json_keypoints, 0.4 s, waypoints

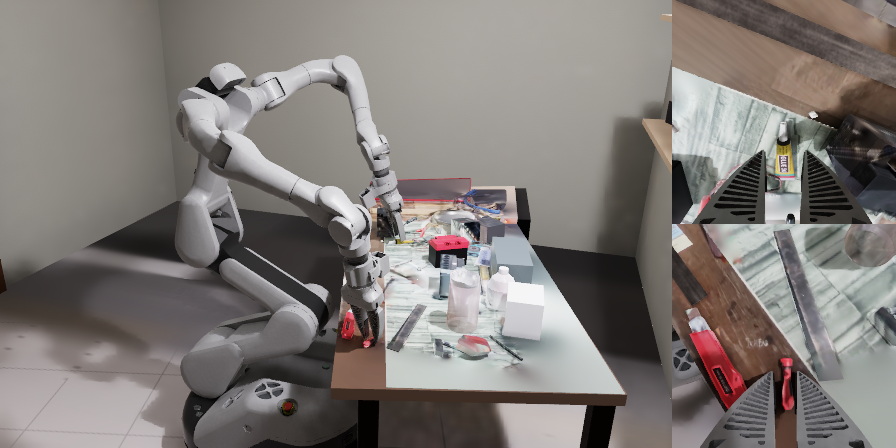R 591 -363 21, 9 24 -97, 94 -34 0, 27. L 487 311 37, 24 19 -95, -62 79 0, 48. Camera 972 -1666 815, -32 88 -34, 94 34 0
{"right": {"points": [579.8, -392.1, 137.0, 568.7, -355.1, 21.0, 612.4, -370.9, 21.1]}, "left": {"points": [457.7, 288.3, 151.2, 466.0, 337.5, 36.8, 508.1, 283.6, 37.1]}}

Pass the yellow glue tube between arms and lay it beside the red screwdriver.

{"right": {"points": [579.6, -392.0, 137.0, 567.3, -354.6, 21.0, 613.8, -371.4, 21.2]}, "left": {"points": [457.8, 286.4, 136.6, 466.0, 335.8, 22.3, 508.3, 281.8, 22.6]}}
